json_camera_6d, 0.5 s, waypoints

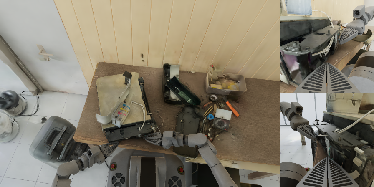R 34 279 1254, -92 4 40, 18 -85 49, 0. L -143 314 1236, 74 -27 61, 59 70 -41, 0. Camera 1277, 1 -50 -87
{"right": {"position": [0.034, 0.279, 1.254], "rotation": [-0.361, -0.521, -0.773, 0.175, -0.852, 0.493], "gripper": 0.000}, "left": {"position": [-0.143, 0.314, 1.236], "rotation": [0.315, -0.663, -0.679, 0.589, 0.698, -0.408], "gripper": 0.000}}

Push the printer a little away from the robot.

{"right": {"position": [0.036, 0.261, 1.255], "rotation": [-0.356, -0.522, -0.775, 0.195, -0.852, 0.485], "gripper": 0.000}, "left": {"position": [-0.145, 0.293, 1.232], "rotation": [0.300, -0.660, -0.689, 0.603, 0.691, -0.399], "gripper": 0.000}}
